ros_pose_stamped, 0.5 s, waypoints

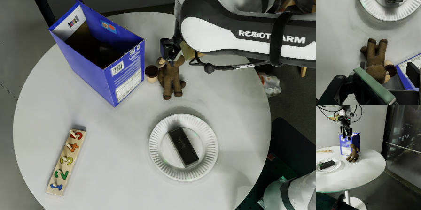R 490 50 235, 3 1 -100, 34 94 2, 70. Camera 213 383 798, 34 -29 -89, -64 -77 1
pose: {position: {x: 0.4903, y: 0.0499, z: 0.2351}, orientation: {x: 0.173, y: 0.985, z: 0.008, w: 0.016}}
gripper: {position: 0.0701}

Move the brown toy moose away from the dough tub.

pose: {position: {x: 0.5331, y: 0.0282, z: 0.2441}, orientation: {x: 0.165, y: 0.986, z: -0.001, w: 0.000}}
gripper: {position: 0.0703}
